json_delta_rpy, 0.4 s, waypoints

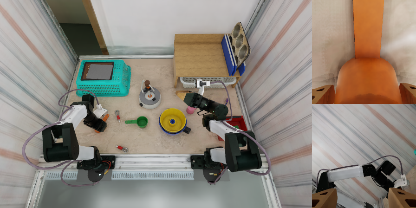R 243 -124 308, 26 93 28, 65 5 -76, 46. L 198 325 23, 0 0 -100, -41 -91 0, 58. Camera -168 -28 960, 48 1 -88, 0 -100 -1

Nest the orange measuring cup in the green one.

{"right": {"position": {"x": -0.1, "y": 0.1, "z": 0.0}}, "left": {"rotation": {"roll": -0.1, "pitch": -0.1, "yaw": 0.0}, "grip": 0.54}}
